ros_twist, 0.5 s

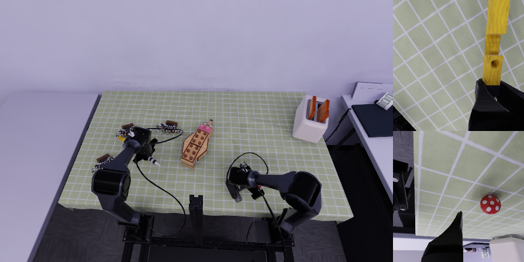R 181 -218 53, 21 -51 -83, 93 37 0, 90. L 293 293 93, 10 11 -99, 83 -56 2, 18. Camera -195 18 1016, 57 4 -82, 3 -100 -2

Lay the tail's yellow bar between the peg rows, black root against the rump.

right_twist: {linear: {x: 0.000, y: 0.000, z: 0.000}, angular: {x: 0.00, y: 0.00, z: 0.00}}
right_gripper: {position: 0.091}
left_twist: {linear: {x: -0.045, y: -0.079, z: 0.034}, angular: {x: 0.02, y: -0.02, z: -0.71}}
left_gripper: {position: 0.000}
